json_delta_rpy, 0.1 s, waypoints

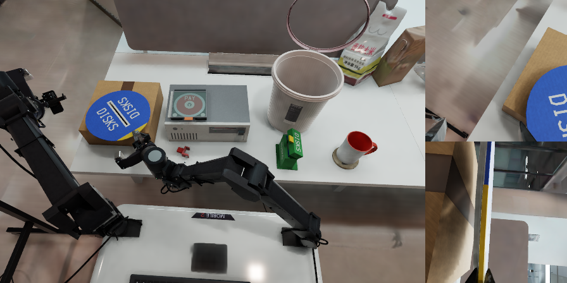R 280 285 150, 74 67 -3, 1 3 100, 3. L 255 511 306, 64 38 -67, 51 -86 0, 57. Camera -186 -9 864, 54 3 -84, 6 -100 1

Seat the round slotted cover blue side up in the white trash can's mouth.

{"right": {"position": {"x": 12.9, "y": -89.3, "z": 44.3}, "rotation": {"roll": 1.3, "pitch": -0.4, "yaw": -7.8}, "grip": 0.00}, "left": {"position": {"x": 0.0, "y": 0.1, "z": -0.3}, "rotation": {"roll": -0.1, "pitch": 0.2, "yaw": -0.2}}}
